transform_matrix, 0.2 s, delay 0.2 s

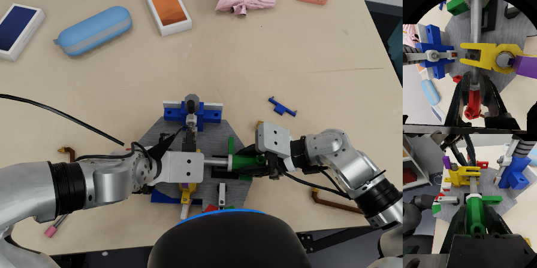R 275 -80 103, 16 85 -50, 98 -18 0, 28. L 295 50 106, 43 -34 -84, -86 15 -49, 16. Camera 37 23 696, 46 -5 -89, -11 -99 0
right matrix: 0.088 0.984 0.155 0.275 0.496 -0.178 0.850 -0.080 0.864 0.002 -0.504 0.103; gripper: 0.028
left matrix: -0.289 -0.858 0.425 0.295 -0.930 0.147 -0.335 0.050 0.225 -0.493 -0.841 0.106; gripper: 0.016

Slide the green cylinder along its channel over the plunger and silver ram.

right matrix: 0.083 0.985 0.150 0.276 0.492 -0.172 0.853 -0.070 0.866 0.003 -0.499 0.104; gripper: 0.000
left matrix: -0.290 -0.858 0.424 0.295 -0.930 0.148 -0.335 0.050 0.225 -0.492 -0.841 0.106; gripper: 0.000
